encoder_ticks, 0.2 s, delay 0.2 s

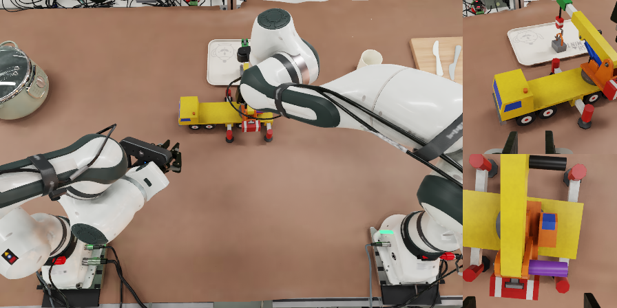R joints 97 22 -53 -113 23 125 25, 392 -72 188, 0 2 -100, 15 -99 -2, 88. L joints -42 -36 -26 -171 85 158 -125, 238 187 232, 75 -30 -58, -36 -93 2, 27. Camera -86 10 1033, 35 1 -94, -1 -100 -1
3151,2302,1450,768,2304,3468,2330,88,1572,1634,1756,107,3018,3847,631,27

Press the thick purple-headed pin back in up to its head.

done
